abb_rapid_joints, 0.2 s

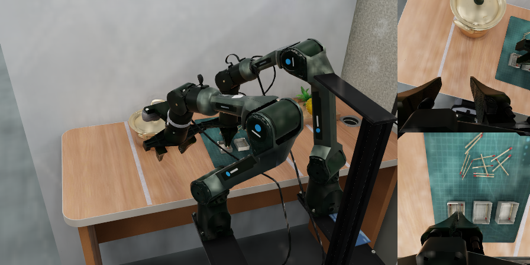R joints 30 107 -65 -1 54 33, 288 14 28, 1 1 -100, -4 -100 -1, 1. L joints 26 51 -29 -6 52 13, 168 219 112, 37 10 -92, 27 -96 0, 60. Camera -690 379 734, 81 -23 -54, -27 -96 0
T_ROB_R: MoveAbsJ [29.8,106.7,-65.3,-1.2,54.5,33.2], vmax, fine, tool0;
T_ROB_R: g_MoveTo 0.6;
T_ROB_L: MoveAbsJ [25.6,50.5,-29.2,-5.8,52.2,13.2], vmax, fine, tool0;
T_ROB_L: g_MoveTo 59.9;

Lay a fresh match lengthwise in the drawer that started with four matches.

T_ROB_R: MoveAbsJ [30.2,106.4,-65.8,-0.9,54.7,34.0], vmax, fine, tool0;
T_ROB_R: g_MoveTo 0.0;
T_ROB_L: g_MoveTo 60.2;
